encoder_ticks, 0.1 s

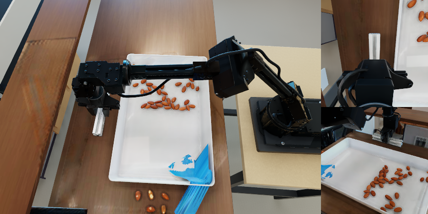R joints 3 46 -45 -1 82 93, 482 21 64, 10 0 -100, -100 1 -10, 20. Camera 320 241 541, 2 -44 -90, -100 -4 0
2078,2571,1541,2037,2983,3110,20

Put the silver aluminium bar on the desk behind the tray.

2077,2579,1570,2036,2948,3109,8
